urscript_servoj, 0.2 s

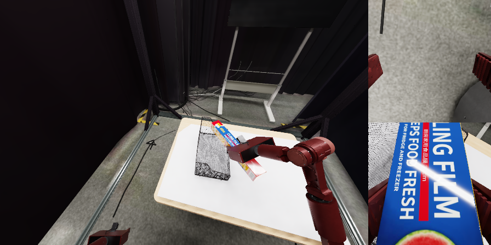R joints 155 -72 -101 -109 28 93 -3, 646 -238 140, 63 22 -75, 38 -92 5, 52. L joints 74 90 -78 -82 8 46 -16, 355 398 -299, 31 -1 -95, 1 -100 2, 92. Base. Camera 289 1 673, 70 1 -71, 0 -100 -2
servoj([2.7052, -1.2535, -1.7572, -1.9087, 0.4891, 1.6170, -0.0438]) # right
rq_move(111) # right
servoj([1.2972, 1.5671, -1.3687, -1.4316, 0.1477, 0.7995, -0.2794]) # left
rq_move(0) # left
set_base([0.000, 0.000, 0.0000])

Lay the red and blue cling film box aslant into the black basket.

servoj([2.7494, -1.3412, -1.8418, -1.8682, 0.3286, 1.6805, -0.0745]) # right
rq_move(224) # right
